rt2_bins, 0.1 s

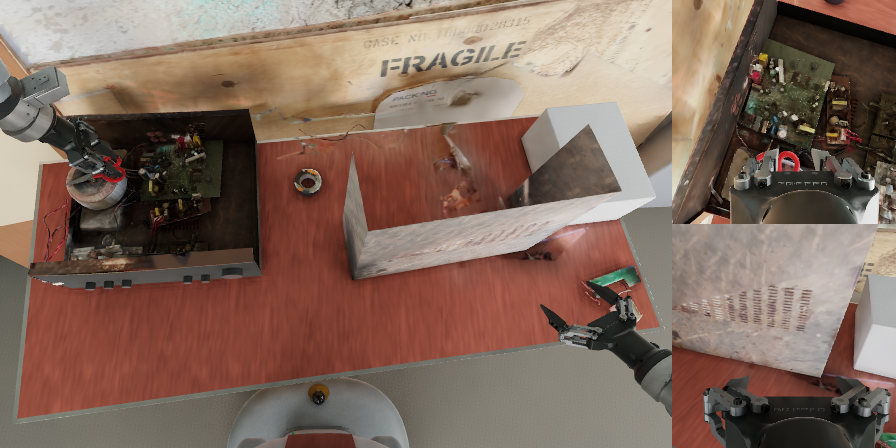R 306 -453 152, 75 33 -58, 41 -91 1, 102. L 564 398 149, 7 -27 -96, -93 -36 4, 41. Camera 153 3 936, 34 -4 -94, -1 -100 4

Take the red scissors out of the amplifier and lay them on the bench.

0 128 128 128 128 128 128 0 126 140 127 128 126 131 154
